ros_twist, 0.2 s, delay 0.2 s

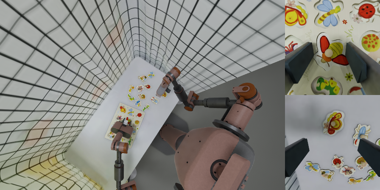R 381 -245 96, -4 -1 -100, -6 100 -1, 78. L 467 102 26, 11 -50 -86, -97 -22 1, 48. Camera 398 -6 1213, 7 -11 -99, -83 -57 0

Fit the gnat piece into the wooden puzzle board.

right_twist: {linear: {x: 0.000, y: 0.000, z: 0.000}, angular: {x: 0.00, y: 0.00, z: 0.00}}
right_gripper: {position: 0.078}
left_twist: {linear: {x: 0.003, y: -0.154, z: 0.016}, angular: {x: 0.17, y: 0.02, z: -0.50}}
left_gripper: {position: 0.078}
